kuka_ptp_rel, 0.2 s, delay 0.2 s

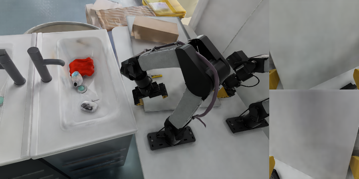R joints 11 70 30 -41 -27 20, 172 -84 40, 4 48 -87, -11 -87 -48, 94. L joints 28 93 48 -63 20 37, 185 231 37, -8 -43 -90, -7 -90 43, 94. Camera -171 467 663, 55 -22 -81, -22 -97 11

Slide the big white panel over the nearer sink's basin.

R: PTP_REL {A1 -0.07, A2 0.24, A3 -0.62, A4 -0.10, A5 3.60, A6 0.46}
L: PTP_REL {A1 -0.09, A2 -0.41, A3 -0.46, A4 0.80, A5 -2.83, A6 -0.95}
